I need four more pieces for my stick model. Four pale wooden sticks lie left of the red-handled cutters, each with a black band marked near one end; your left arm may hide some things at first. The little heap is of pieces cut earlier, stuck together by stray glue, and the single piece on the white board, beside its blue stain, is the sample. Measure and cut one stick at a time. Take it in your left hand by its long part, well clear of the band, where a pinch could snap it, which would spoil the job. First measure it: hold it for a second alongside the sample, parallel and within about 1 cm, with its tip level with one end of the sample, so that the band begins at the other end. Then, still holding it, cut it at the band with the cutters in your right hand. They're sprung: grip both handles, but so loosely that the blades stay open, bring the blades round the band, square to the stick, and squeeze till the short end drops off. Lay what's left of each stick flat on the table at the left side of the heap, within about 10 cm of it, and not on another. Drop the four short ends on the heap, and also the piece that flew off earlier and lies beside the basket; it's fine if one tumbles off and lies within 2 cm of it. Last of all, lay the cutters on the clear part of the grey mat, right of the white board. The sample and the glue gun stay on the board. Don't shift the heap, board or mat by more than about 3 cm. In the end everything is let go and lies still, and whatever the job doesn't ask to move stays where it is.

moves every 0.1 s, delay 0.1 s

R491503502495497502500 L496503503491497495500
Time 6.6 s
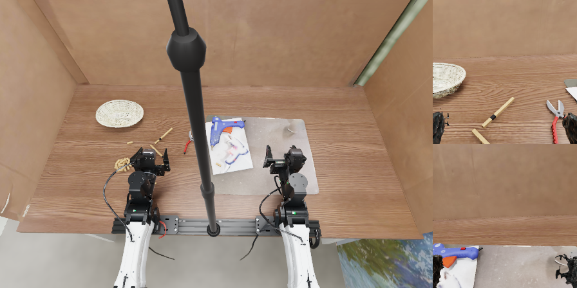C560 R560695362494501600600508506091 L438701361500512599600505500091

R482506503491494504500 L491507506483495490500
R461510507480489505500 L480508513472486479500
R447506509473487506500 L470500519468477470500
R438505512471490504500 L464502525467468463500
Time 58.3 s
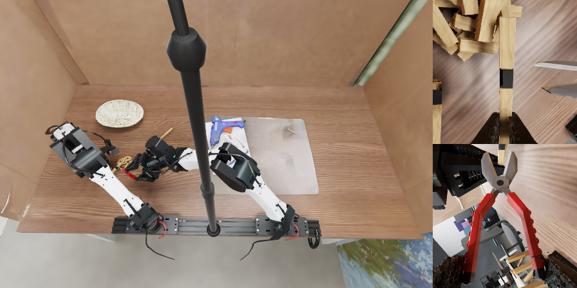C560 R413718340412544480548584474058 L384737347537589472574454451008

R497505502 L499501502500497498494
R497506503 L500501502500498498494
R498505502
R499503502
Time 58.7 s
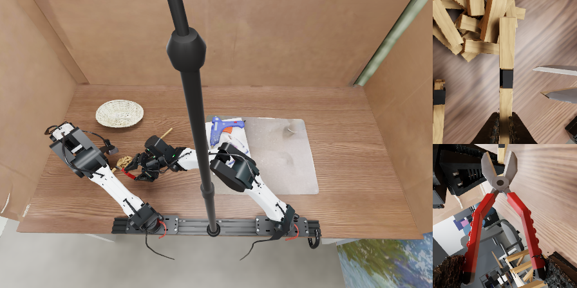C560 R413719341413544479548583474058 L383738348539588473574453452008

hold
hold
hold
hold
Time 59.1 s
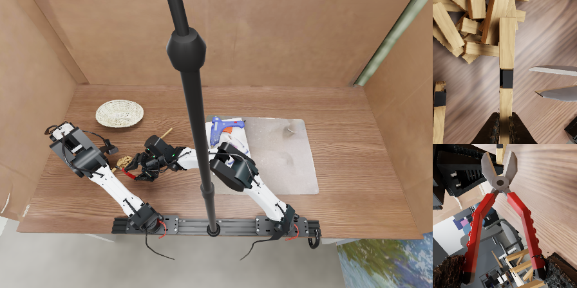C560 R413719341413544478548583474058 L383738348539588473574452453008

hold
R499502501
R498503502
R495506504
R494507506
R494506505
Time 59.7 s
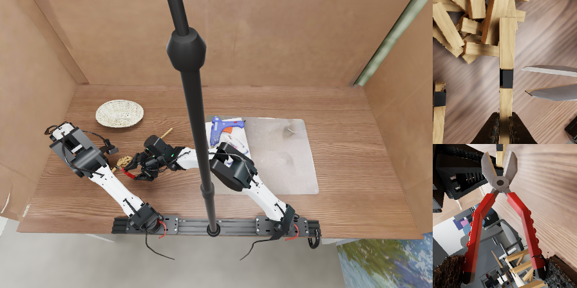C560 R411721342413544478548583474058 L383738348540588473574452453008

R495505504500501501500
R495504504
R494504505
R494502505
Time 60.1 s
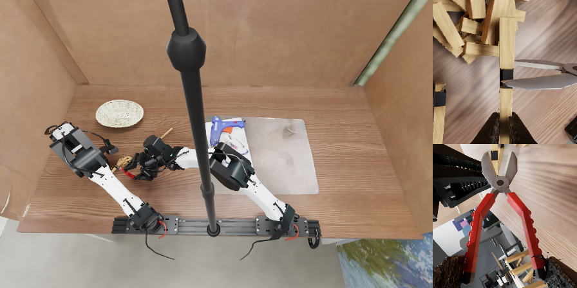C560 R410723343413544478549583473058 L383738348540588473574452453008

R495500504
R496501503
R497500502
R498500502
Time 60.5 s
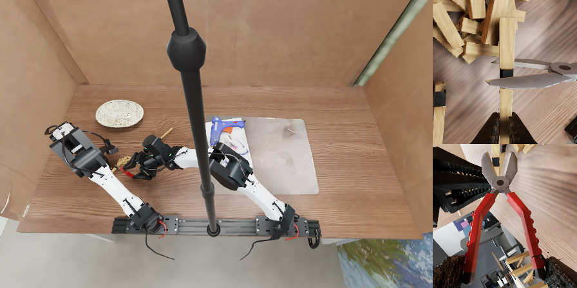C560 R409724344413544479548583473058 L383738348540588473574452453008

R498499502
R499499501
hold
hold
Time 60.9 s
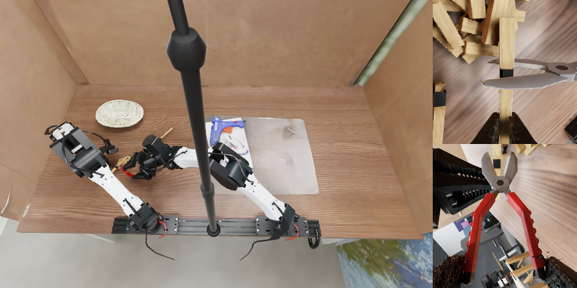C560 R408724344412544479548584473058 L383738348540588473574452453008

R500500500500500501469
R500500500500500501469
R500500500500500500484
R500501500500500500492
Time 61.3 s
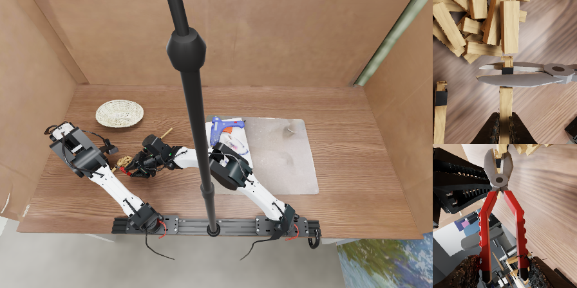C560 R408723344412543479548584474035 L383738348539588473574453453008

R500500500500500500492
R500500500500500500492
hold
hold
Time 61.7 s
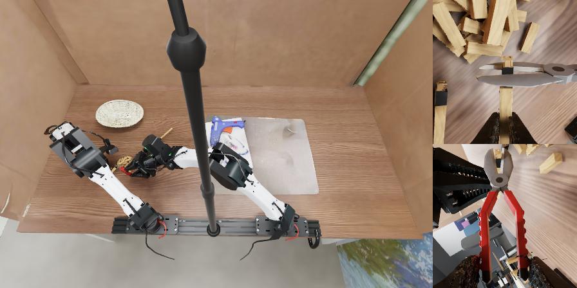C560 R408723344412543479548584474035 L383738348539588473574453453008

hold
hold
hold
R500500500500500500522
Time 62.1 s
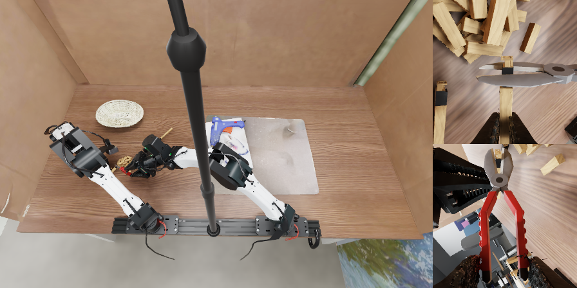C560 R408723344412543479548584474035 L383738348539588473574453453008

R500501500500500500522
R501501500499500499511
hold
hold
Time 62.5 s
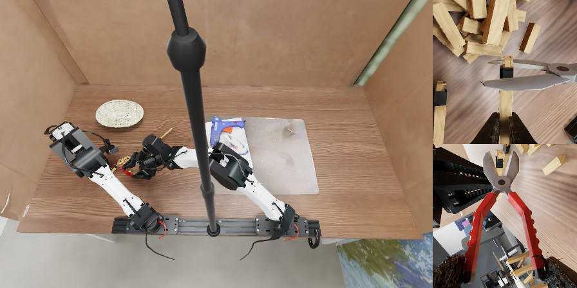C560 R408723345412543479547584474057 L383738348539588473574452453008

hold
R501500498
R501497496
R505492491
R509487486500499500500
R516477481 L496500503504502504494
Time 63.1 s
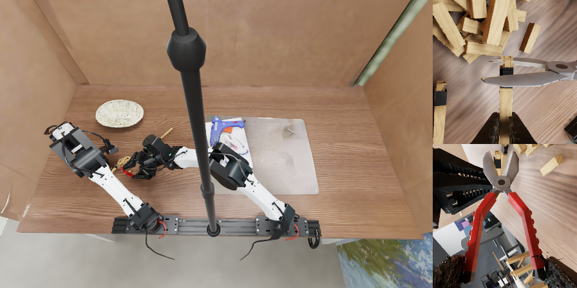C560 R409724344412543479548584473057 L383738348539588473574452453008

R522467478500499501500 L491499507508503508494
R530461475501502501500 L480497517515508518494
R537455474503505502500 L472491525521512526494
R551461478504511502500 L469490528521515528494
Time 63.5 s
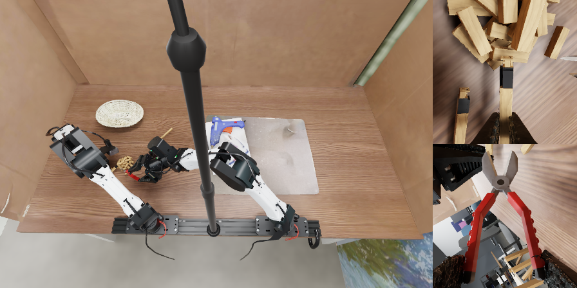C560 R419720338414546479551581471057 L378742353525596485578471444008

R562472483503517501500 L471495527518516526494
R571487488502522499500 L482504518510514518494
R574496490502524499500 L491508509504511511494
R575498491502525501500 L497506502501508506494
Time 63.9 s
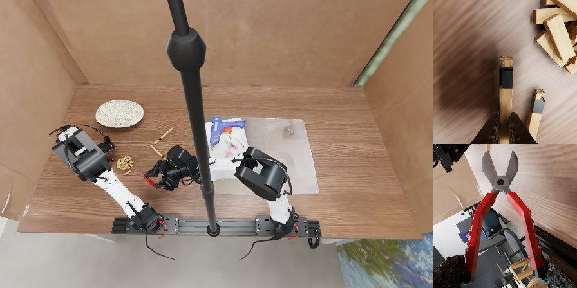C560 R441715331412547494546582466057 L371745359504600499574496432008

R576497492502525503500 L500504500500505503494
R575497494502525505500 L502502499499503502494
R573498496502524507500 L501501501499502502494
R557499499502520507500 L500500502
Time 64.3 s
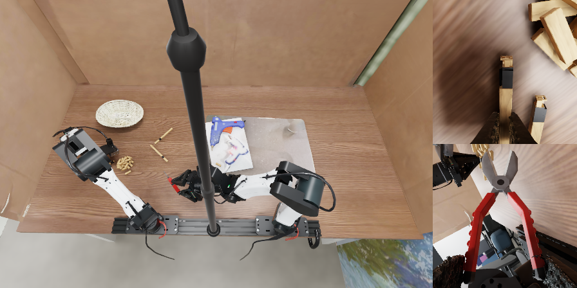C560 R466715326411543514534585459057 L371746359503600498572496431008

R542500501501516506500 L499499503
R523499503501511504500 L499499502500502502514
R513498502501507502500 L499499503501502502514
R507496502501504502500 L499499503501502502510
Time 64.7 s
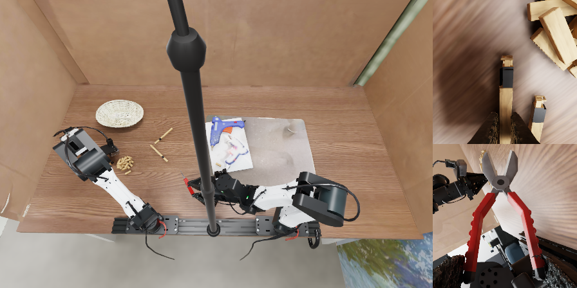C560 R475716326412540525526586456057 L371746359502600498571497430020

R506496500501503502500 L500499502
R506497500501503501500 L500498501
R506498500501502501500 L500498501
R504498500 L500498501
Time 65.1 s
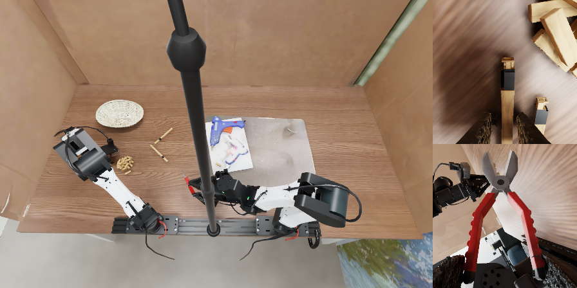C560 R476715326411538526524587456057 L371747359502600498571497429020

R503501499 L500498501
L500498501
L500498501
hold
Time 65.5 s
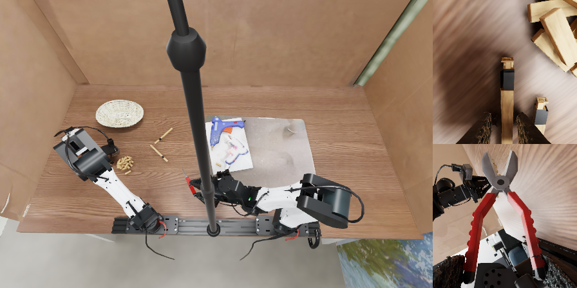C560 R477715326412538527524587456057 L371747359501600498570497429020

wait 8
L499495501
L498492502501500501500
L496483505503500504500
L494475507505501506500
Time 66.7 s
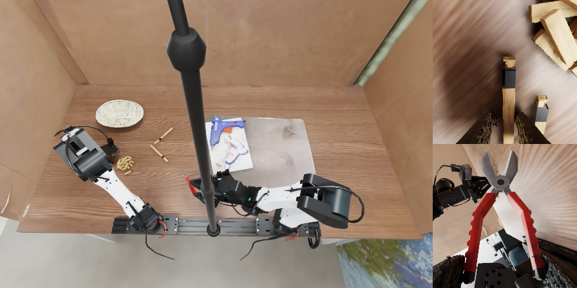C560 R477715326412538527524587456057 L371745360500600499570500429020

L506469510506507507500
L518469512506512506500
L540476516504523505500
L553482519502530504500
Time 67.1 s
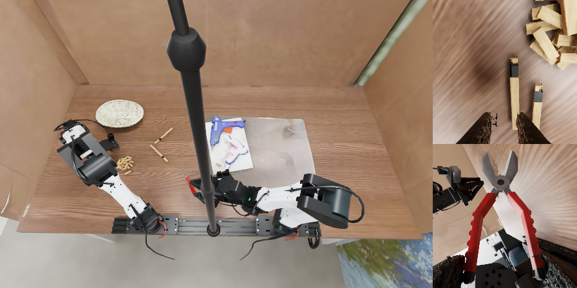C560 R477715326412538527524587456057 L376734364492599508561511422020

L564492519500536503508
L566498519499539503508
L567502518498541503507
L566502518498542503500
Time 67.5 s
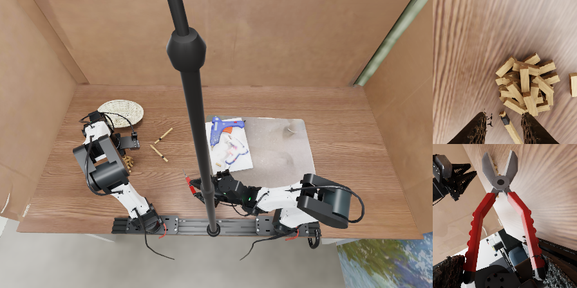C560 R477715326412538527524587456057 L399731370493599512523513404029

L562503518499541503506
L559505518499539503505
L548509516497531502500
L538513514496523501500
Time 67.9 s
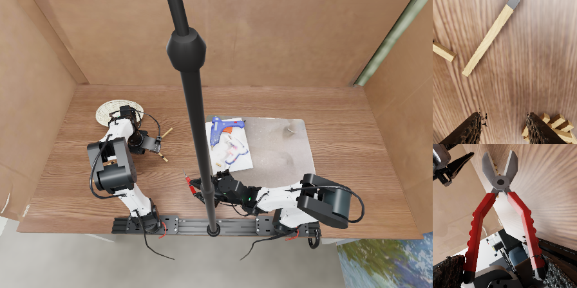C560 R477715326412538527524587456057 L421731376497599514479513403036

L522515511496514500500
L512515510496508500500
L503509509497504500500
L500505509
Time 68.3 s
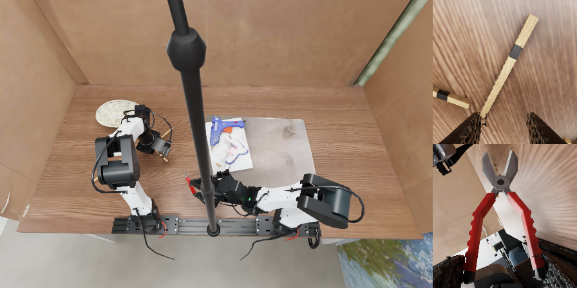C560 R477715326412538527524587456057 L428735377499599511467510406036

L498504508
L498504507
L499504506
L499504506
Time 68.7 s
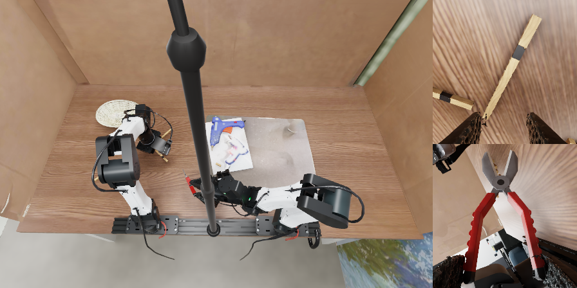C560 R477715326412538527524587456057 L428734378499599511466510406036

L499504503
L499502502
hold
hold
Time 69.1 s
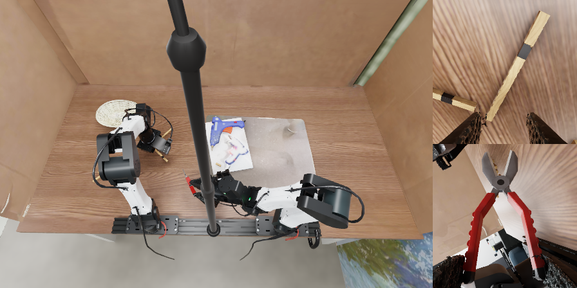C560 R477715326412538527524587456057 L427735379499599511466510406036

hold
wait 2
L501505500499500500500
L502509500497500500500
L504519499494501500500
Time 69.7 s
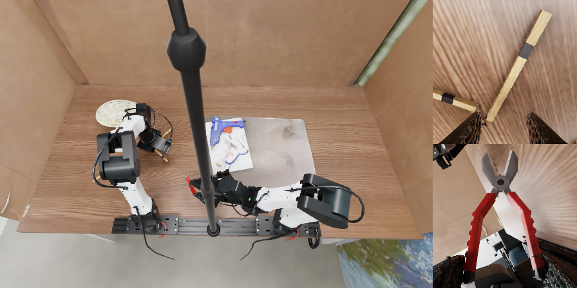C560 R477715326412538527524587456057 L428737379499600509466508406036

L505525500492501499500
L503525499492501499500
L501522500493500500500
L500513501496500500500
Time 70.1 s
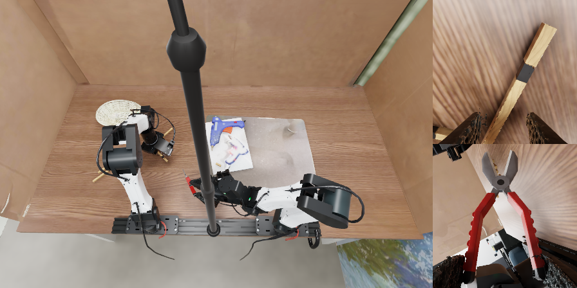C560 R477715326412538527524587456057 L429745379500600500465500406036

L500508501
L499503501
hold
hold
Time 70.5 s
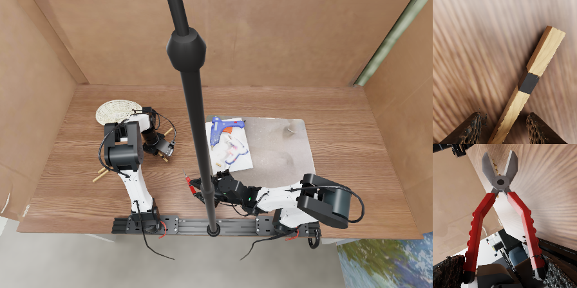C560 R477715326412538527524587456057 L429747379500600498465498407036

hold
L499501500500500500465
L499501500500500500465
L500501500500499500489
L500501500500499500494
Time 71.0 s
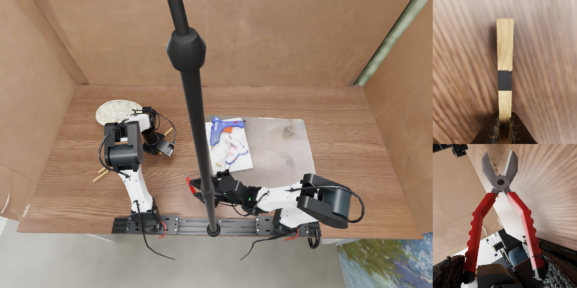C560 R477715326412538527524587456057 L429747379500600498465498407008

L500501500500499500494
L500501500500499500494
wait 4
L500497501501500501494
L499493503503500501494
L503482507506500501494
L507472510509500501494
L526465513510499501494
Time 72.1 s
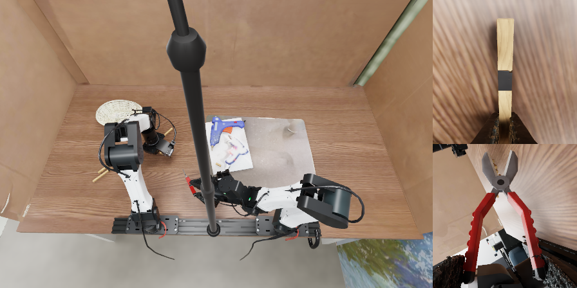C560 R477715326412538527524587456057 L430746380500600499465499406008

L543461515511498500494
L562469515508497499494
L570476514505495498494
L573482511502493497494
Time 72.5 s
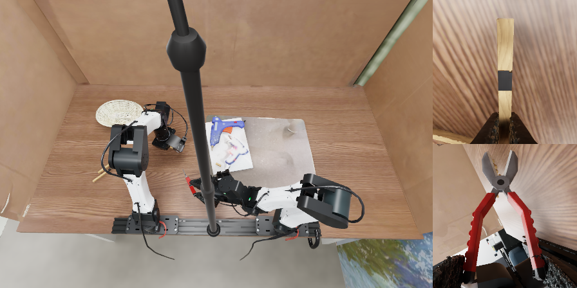C560 R477715326412538527524587456057 L449738385501600508462508408008

L573488510501491497494
L566499501498493498494
L560504493497495499494
L550507483496501501494
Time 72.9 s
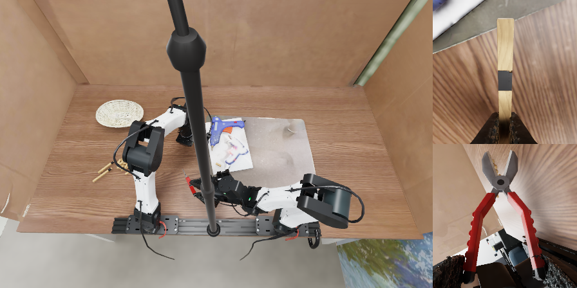C560 R477715326412538527524587456057 L474738386503600508463509408008

L544509477495506502494
L535510475495508503494
L528510477496508503494
L516508482496506503494
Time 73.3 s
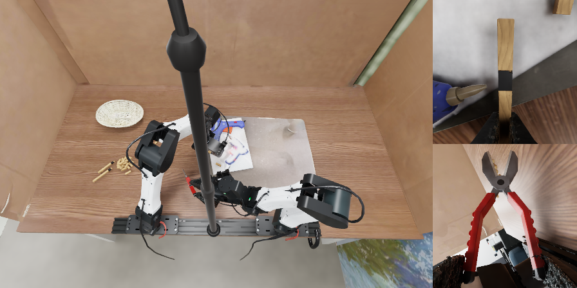C560 R477715326412538527524587456057 L488742378501600503454503411007

L508507485496504503494
L502505489497502502494
L500502490498501502494
L499500492
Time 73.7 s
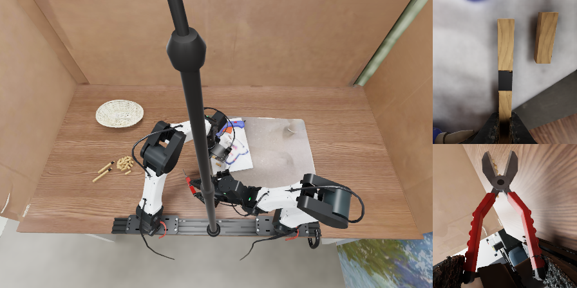C560 R477715326412538527524587456057 L490744375500600501451501413007

L497500493
L496500493
L496500494
L496500494
L496500494
L496500494
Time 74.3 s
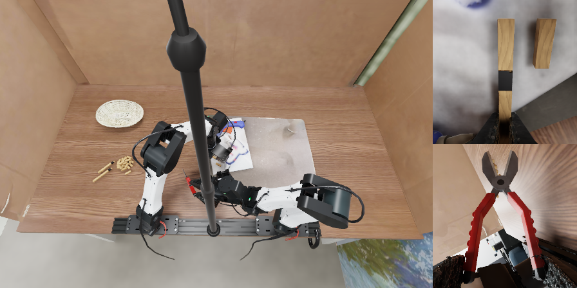C560 R477715326412538527524587456057 L491744375500600500451500413007

L497500495
L498499496
L499499498
L500498500
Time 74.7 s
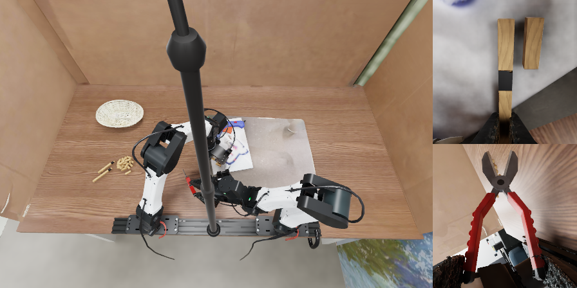C560 R477715326412538527524587456057 L490745373498600499451498413007

L500498500
L500498500
L500498500
L500498500
L500498500
L500498500
L500498501
L501498501
L500498501
L501498501
L501498501
L501498501
L501498501
L501499501
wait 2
